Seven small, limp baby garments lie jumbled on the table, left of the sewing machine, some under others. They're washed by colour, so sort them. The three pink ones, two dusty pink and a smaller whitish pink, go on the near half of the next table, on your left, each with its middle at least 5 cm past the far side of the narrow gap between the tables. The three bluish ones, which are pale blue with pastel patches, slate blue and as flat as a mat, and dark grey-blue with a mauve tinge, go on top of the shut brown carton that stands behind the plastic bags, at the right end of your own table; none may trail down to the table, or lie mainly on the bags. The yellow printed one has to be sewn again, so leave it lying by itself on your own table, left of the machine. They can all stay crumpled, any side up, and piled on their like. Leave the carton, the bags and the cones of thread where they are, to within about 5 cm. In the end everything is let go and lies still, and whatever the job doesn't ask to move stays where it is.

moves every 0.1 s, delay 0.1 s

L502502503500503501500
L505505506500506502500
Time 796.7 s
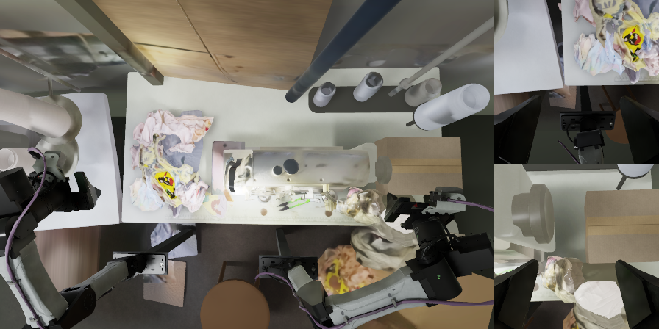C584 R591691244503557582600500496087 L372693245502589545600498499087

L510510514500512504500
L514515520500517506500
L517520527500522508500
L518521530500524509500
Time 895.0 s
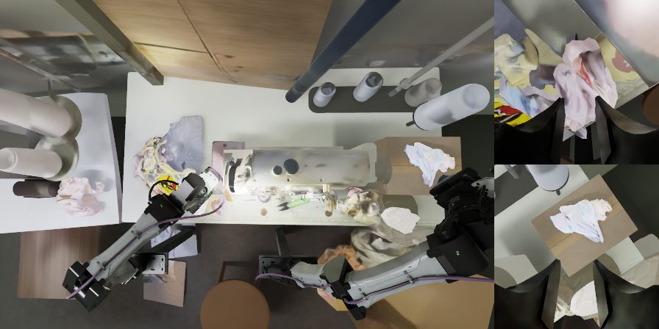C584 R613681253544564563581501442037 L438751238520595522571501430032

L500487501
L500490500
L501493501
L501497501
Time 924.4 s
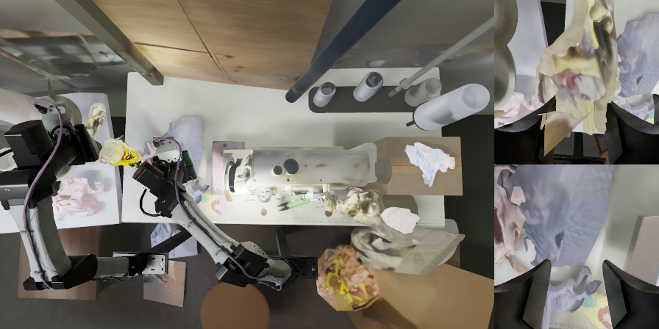C584 R428736267491579561599498517058 L374695278495582557600501508045

R501503517503508501500
R501498514504507501500
R502498513503506501500
R502499514503506501500
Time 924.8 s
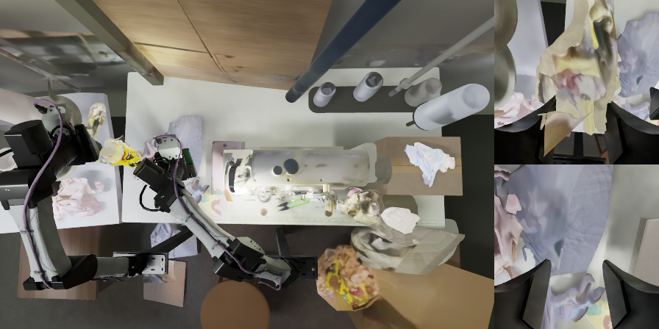C584 R428739269494579561599498512058 L374695278495582557600501508045

R501501515503506501500
R502503515503507500500
R502500513503506500500
R502497511503505500500
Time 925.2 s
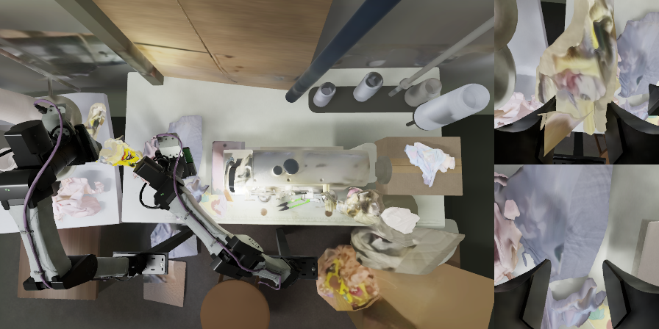C584 R427741271496579561600499509058 L374695278495582557600501508045

R503495509503504500500
R504494509503504500500
R504495508502503500500
R504495508502503500500
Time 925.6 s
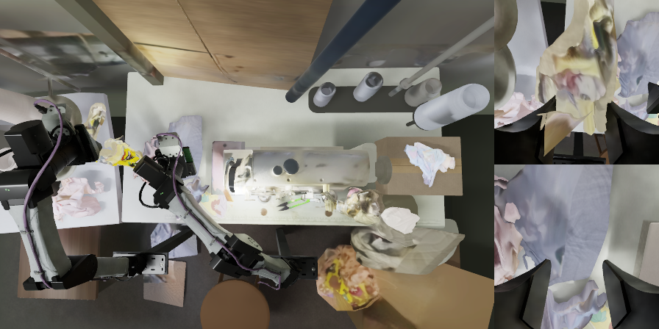C584 R427741271496579562600499508058 L374695278495582557600501508045

R504496507502503500500
R503499504
R502502501
R501502499
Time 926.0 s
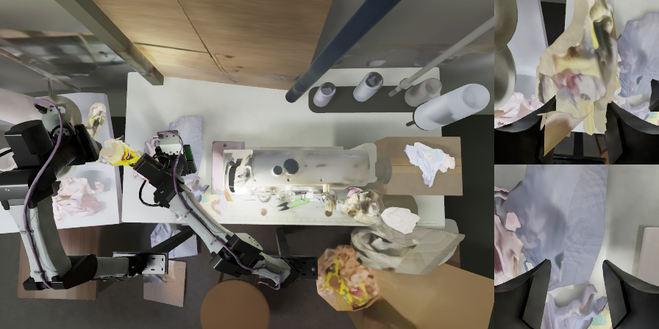C584 R428740273497577564600499505058 L374695278495582557600501508045

hold
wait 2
R501514506498504500500
R503526513497508500500
R503525512497508499500
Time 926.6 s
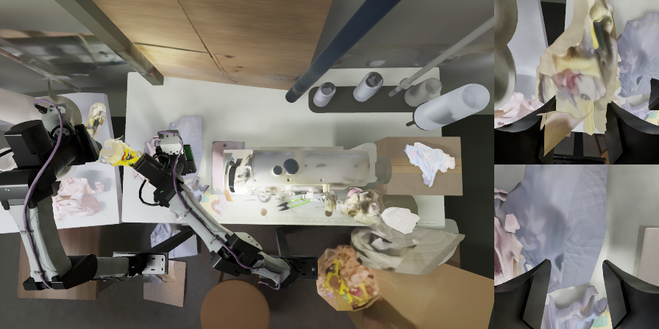C584 R427741274498577564600500503058 L374695278495582557600501508045

R507528510497508499500
R506523507497507499500
R503516507499505501500
R501515505499504501500
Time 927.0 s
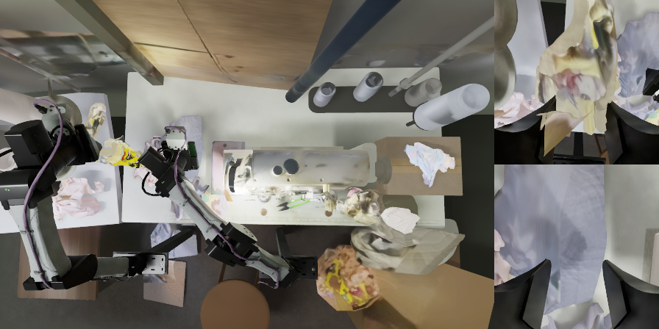C584 R428750278504579561600498496058 L374695278495582557600501508045

R502515503
R500511502
R500513502
R500515501
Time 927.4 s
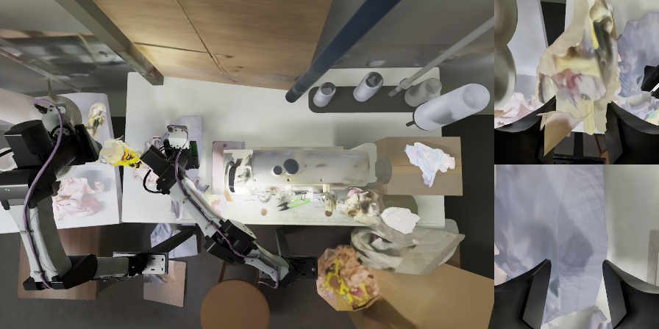C584 R429753279505580560600499493058 L374695278495582557600501508045

R501518501
R502520499
R502521499
R502520499
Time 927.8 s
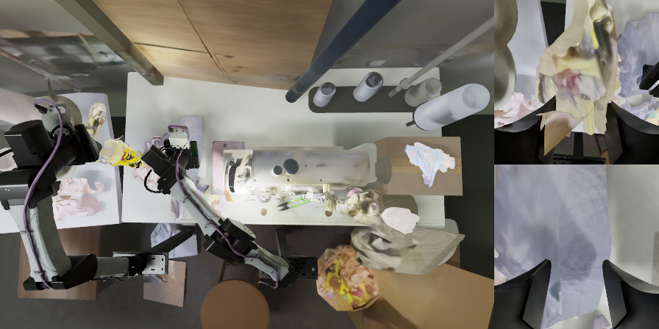C584 R428755279505579561600499493058 L374695278495582557600501508045

R502518500
R502516500
R502515499
R502515499
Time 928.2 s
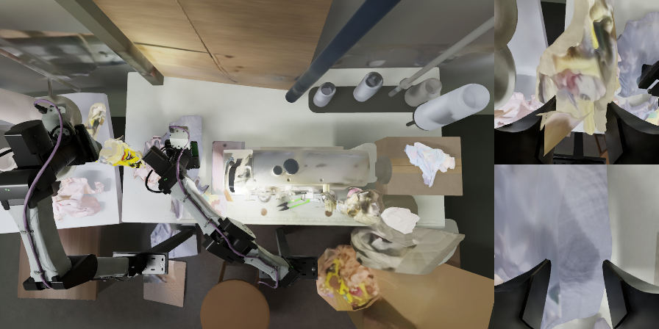C584 R428756279505579561600499493058 L374695278495582557600501508045

R502515499
R502514499
R502513499
R502513499
R502512499
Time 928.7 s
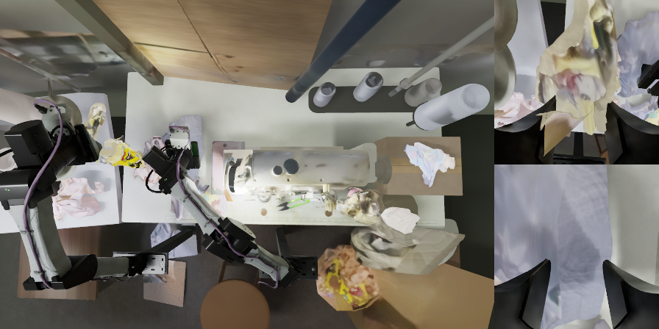C584 R428757279505579561600500493059 L374695278495582557600501508045

R502512499
R502512499
R502512499
R502511499
R502511499
R502511499
R502511499
R502511499
R502511499
R502511499
R502511499
R502514499
R502517499
R502520499
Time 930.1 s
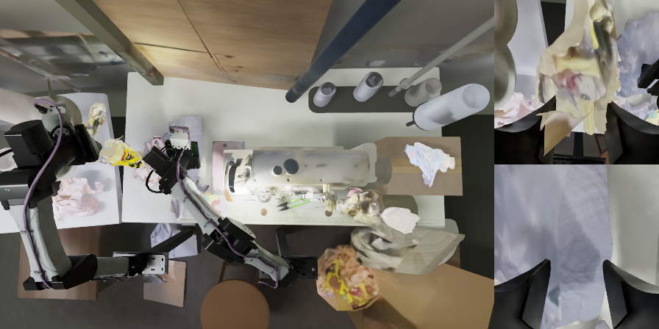C584 R428757279505579561600499493059 L374695278495582557600501508045

R502521499
R502520499498500499460
R502520499498499499460
R502523498497500499460
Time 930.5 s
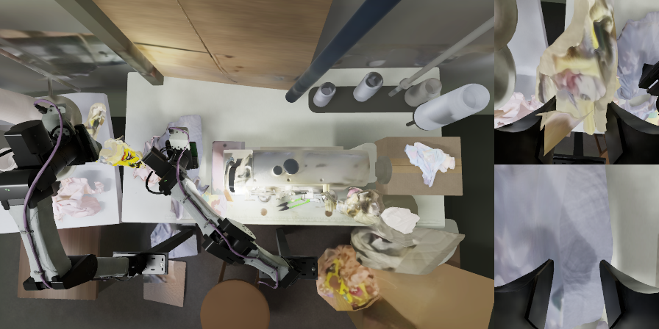C584 R427757280504577563600500493037 L374695278495582557600501508045

R506524495495500498478
R508522494494499496484
R510521493494499495492
R510521493494499495492
